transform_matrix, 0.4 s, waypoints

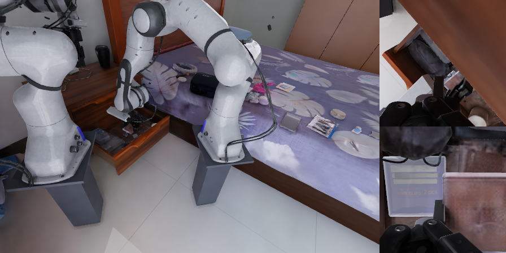R 358 100 135, -1 1 -100, 66 75 0, 68. L 464 313 486, -34 -8 -94, 94 0 -35, 66. Camera -524 7 895, 73 -24 -64, -22 -97 12
right matrix: -0.753 0.658 -0.012 0.358 0.658 0.753 0.012 0.100 0.017 0.001 -1.000 0.135; gripper: 0.068
left matrix: -0.028 0.939 -0.344 0.464 0.997 -0.001 -0.083 0.313 -0.078 -0.345 -0.935 0.486; gripper: 0.066

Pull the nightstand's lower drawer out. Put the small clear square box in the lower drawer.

right matrix: -0.761 0.649 -0.003 0.362 0.649 0.761 0.006 0.102 0.006 0.003 -1.000 0.105; gripper: 0.028
